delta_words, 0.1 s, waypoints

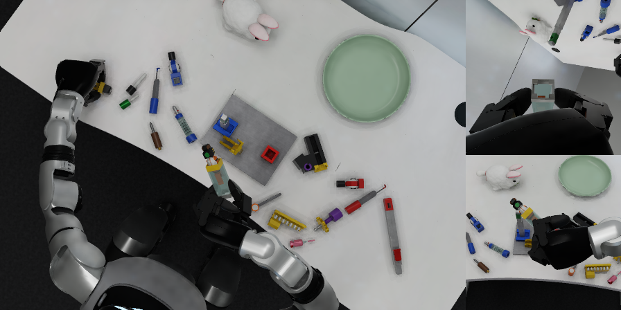R -21 1119 27, -2 37 93, -90 39 -18, 23, tips -10 59 134, -11 91 131, -47 33 64. L -309 1383 257, 16 98 -6, 31 1 95, 19, tips 4 69 123, 7 95 130, 44 39 55. Camera 1392, 0 100 7, 100 0 0

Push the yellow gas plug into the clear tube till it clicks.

R left 6 up 7 away 3 tipnear 3 ccw 5 tipleft 13 close 23t500500500i500501500m500500500 L right 1 tipaway 0 close 19i500500500
